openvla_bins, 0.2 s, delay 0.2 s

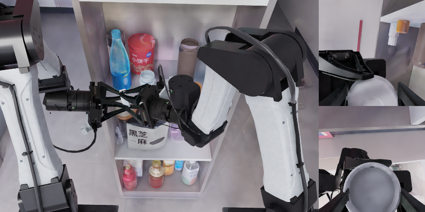R -89 -14 701, -88 -21 43, 16 72 68, 50. L -105 -11 715, 95 3 30, -21 -65 73, 51. Camera 283, 2 -65 -76

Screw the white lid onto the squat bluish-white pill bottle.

127 128 127 128 128 128 199 128 128 128 128 128 128 93
